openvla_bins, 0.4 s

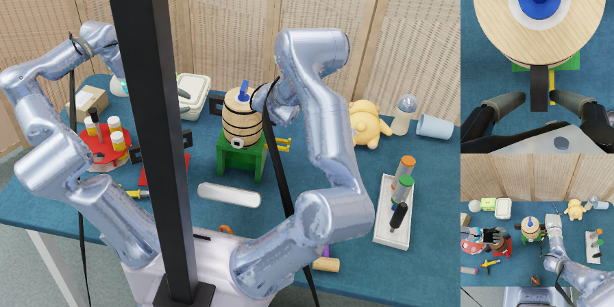R 117 -112 1213, -25 63 74, 26 -69 67, 25, tips 3 75 131, 5 124 138, -7 87 84, -25 86 81, -44 91 80. L -115 -138 1234, 98 -4 17, -12 59 80, 34, tips 0 65 136, 1 123 144, 11 83 87, 29 84 82, 48 90 80. Camera 1050, 0 -69 -72

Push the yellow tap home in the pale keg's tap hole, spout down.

128 129 128 129 128 128 83 128 128 128 128 128 128 128 128 128 128 128 128 128 128 128 94 130 126 166 111 172 87 128 128 128 128 128 128 128 128 128 128 128 128 128 128 128
